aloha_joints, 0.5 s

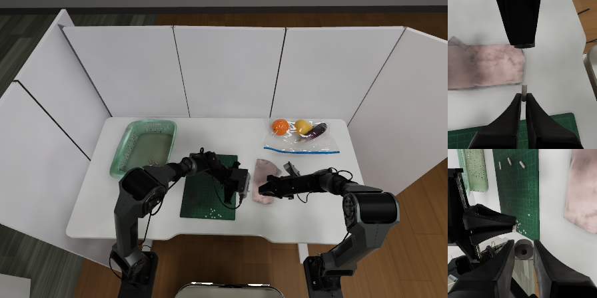R joints 1 96 -37 73 55 -47, 254 -119 120, 9 80 -60, -8 -59 -80, 21. L joints -36 114 -70 -48 42 100, 264 -47 97, -9 -58 -81, -98 21 -4, 5. Camera -131 -2 993, 54 3 -84, 3 -100 -2
[-0.628, 1.997, -1.221, -0.843, 0.725, 1.743, 0.05, 0.011, 1.672, -0.640, 1.272, 0.957, -0.812, 0.21]

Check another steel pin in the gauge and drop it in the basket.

[-0.452, 1.917, -1.219, -0.574, 0.882, 1.781, 0.00, 0.011, 1.672, -0.640, 1.272, 0.954, -0.812, 0.00]
